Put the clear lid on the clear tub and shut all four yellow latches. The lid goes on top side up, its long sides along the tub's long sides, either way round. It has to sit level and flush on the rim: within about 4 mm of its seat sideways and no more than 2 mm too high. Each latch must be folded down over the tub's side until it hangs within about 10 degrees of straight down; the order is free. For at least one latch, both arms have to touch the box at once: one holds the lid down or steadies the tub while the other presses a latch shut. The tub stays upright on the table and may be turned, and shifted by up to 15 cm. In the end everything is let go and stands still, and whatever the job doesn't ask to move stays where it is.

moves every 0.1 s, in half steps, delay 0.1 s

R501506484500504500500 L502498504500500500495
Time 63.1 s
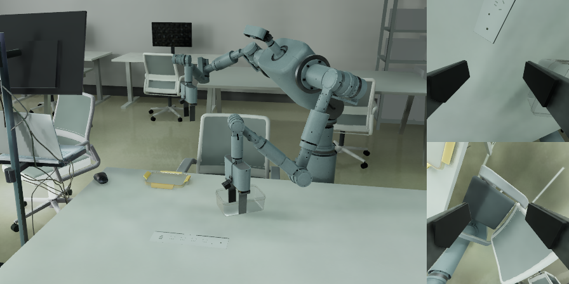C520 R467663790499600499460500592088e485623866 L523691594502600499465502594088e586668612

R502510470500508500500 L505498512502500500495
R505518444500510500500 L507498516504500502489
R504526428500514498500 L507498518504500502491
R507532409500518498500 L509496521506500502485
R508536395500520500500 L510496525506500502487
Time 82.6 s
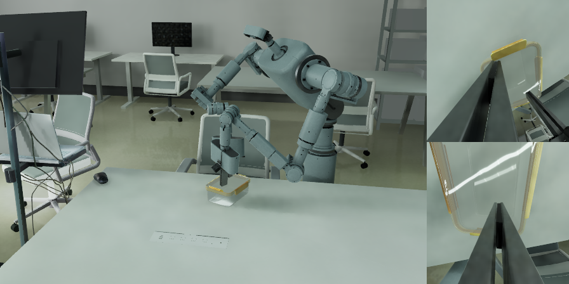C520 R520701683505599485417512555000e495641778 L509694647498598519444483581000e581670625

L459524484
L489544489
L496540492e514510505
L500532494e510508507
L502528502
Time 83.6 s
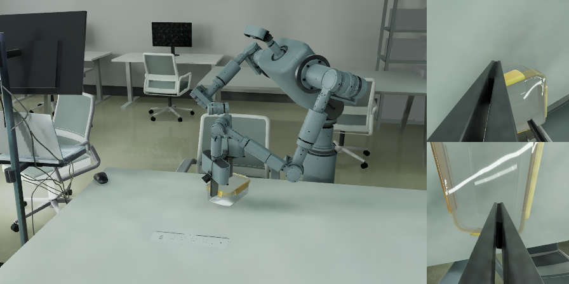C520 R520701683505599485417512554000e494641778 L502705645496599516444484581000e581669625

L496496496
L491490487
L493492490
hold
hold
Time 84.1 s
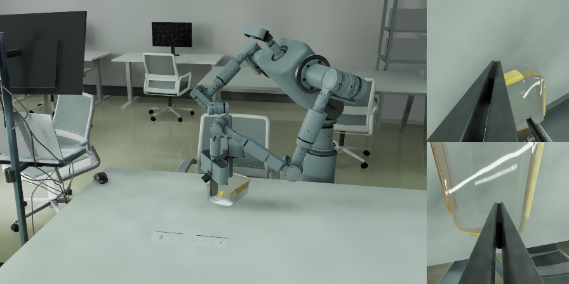C520 R520701683505599485417512554000e494640778 L501705645497598517444484581000e579668625

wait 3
R500474502500500502514 L500480500500500500514
R500448502500500502509 L500460500500500500507
R495428514500500500540 L496442496500500500511
R490418531500500500540 L494430492500498500513
R490436531498500500540 L491432479500498500540
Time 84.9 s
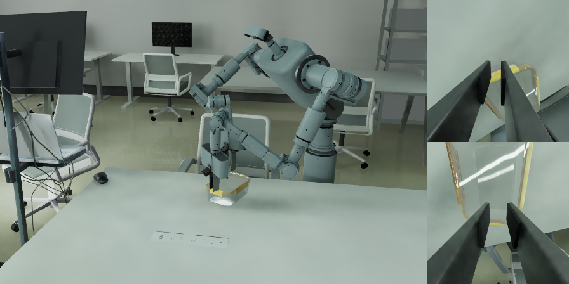C520 R520691687504599486417511554036e492637778 L502695644498599517444485582017e576666624

R490458527498500500540 L486436469500500502540
R495480516500500500526 L486454471500500502540
R498496502500500500506 L489470479500500500530
L495486488500500500515
L498496496
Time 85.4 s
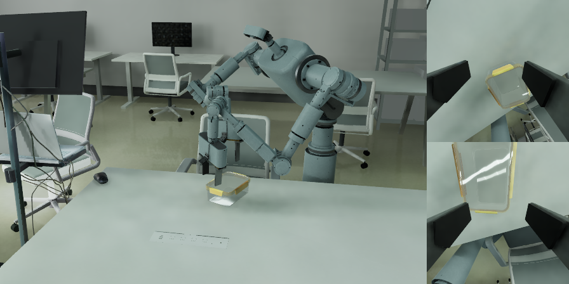C520 R519683692504599486417511554088e488635781 L499683639498598518444484581086e568661622

hold
hold
hold
hold
hold
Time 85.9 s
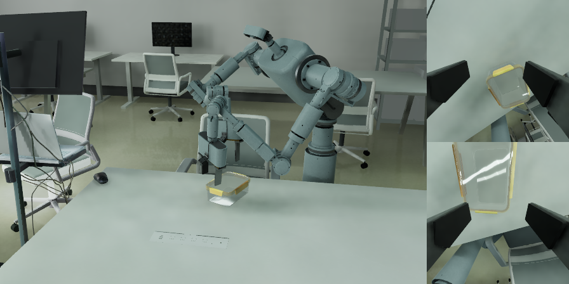C520 R519683692504599486417511554088e488635781 L499682638498598517444484581087e568660622

hold
hold
hold
hold
hold
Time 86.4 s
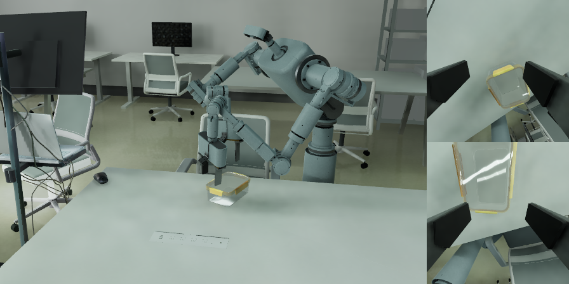C520 R519683692504599486417511554088e488635781 L499682638498598517444484581087e568660622

hold
hold
hold
